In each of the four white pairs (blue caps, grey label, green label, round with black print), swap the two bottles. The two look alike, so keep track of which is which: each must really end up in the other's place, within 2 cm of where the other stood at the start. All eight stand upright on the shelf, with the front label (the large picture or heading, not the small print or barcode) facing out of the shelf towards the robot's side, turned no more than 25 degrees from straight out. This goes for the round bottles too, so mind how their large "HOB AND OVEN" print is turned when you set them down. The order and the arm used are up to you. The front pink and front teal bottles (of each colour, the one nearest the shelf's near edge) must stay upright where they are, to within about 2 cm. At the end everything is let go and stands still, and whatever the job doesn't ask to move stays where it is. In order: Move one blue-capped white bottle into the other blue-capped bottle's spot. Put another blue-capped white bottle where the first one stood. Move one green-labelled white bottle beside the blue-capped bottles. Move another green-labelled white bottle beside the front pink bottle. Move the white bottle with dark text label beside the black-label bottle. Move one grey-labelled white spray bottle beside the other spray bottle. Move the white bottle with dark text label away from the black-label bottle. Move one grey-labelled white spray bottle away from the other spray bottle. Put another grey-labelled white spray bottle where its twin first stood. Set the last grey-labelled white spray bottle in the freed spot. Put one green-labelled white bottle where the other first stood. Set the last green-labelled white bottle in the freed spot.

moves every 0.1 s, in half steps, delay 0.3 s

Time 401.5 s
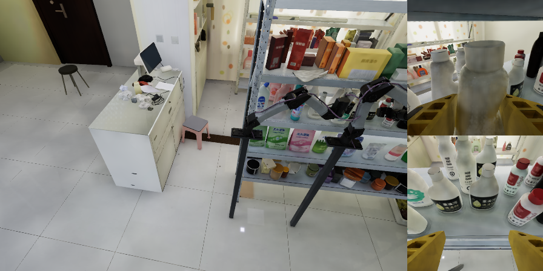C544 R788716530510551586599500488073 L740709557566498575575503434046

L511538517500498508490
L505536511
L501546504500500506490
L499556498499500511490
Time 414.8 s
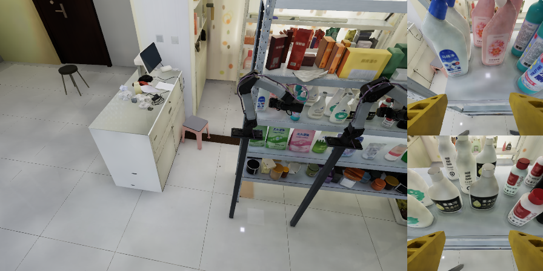C544 R788716530510551586599500488073 L624716553511550586599502486073

hold
hold
hold
hold
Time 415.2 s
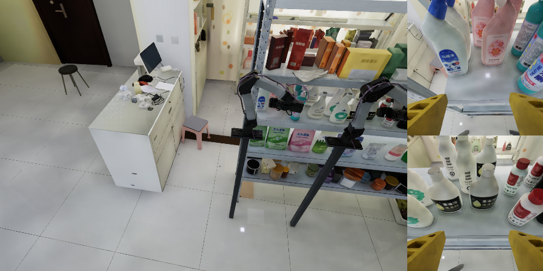C544 R788716530510551586599500488073 L624716553511550586599502486073

hold
hold
hold
hold
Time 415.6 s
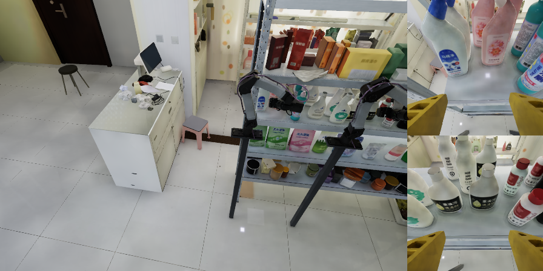C544 R788716530510551586599500488073 L624716553511550586599502486073

hold
hold
hold
hold
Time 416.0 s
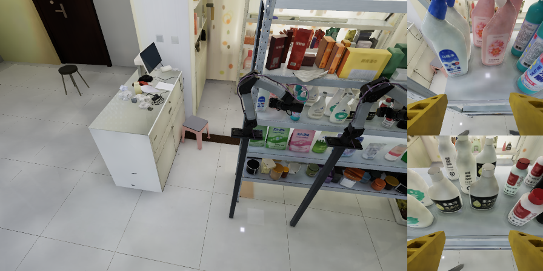C544 R788716530510551586599500488073 L624716553511550586599502486073

done
